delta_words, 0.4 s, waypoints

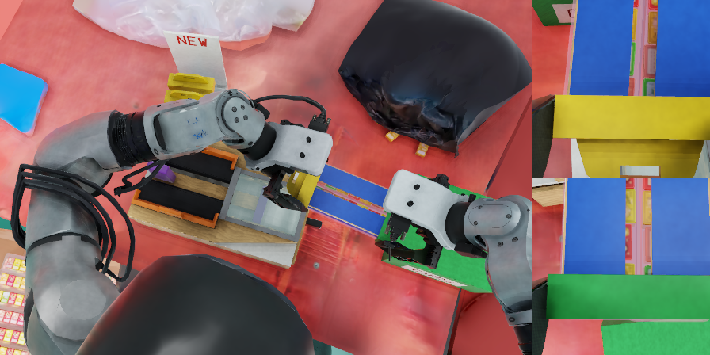R 170 583 92, -46 87 20, 43 1 90, 73. L 63 595 143, 65 69 -31, -40 -4 -92, 74. Camera 788, 0 97 25, 100 0 0

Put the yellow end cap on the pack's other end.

R left 2 up 1 ccw 1 close 10 L right 9 up 2 near 8 tipnear 1 ccw 2 close 10
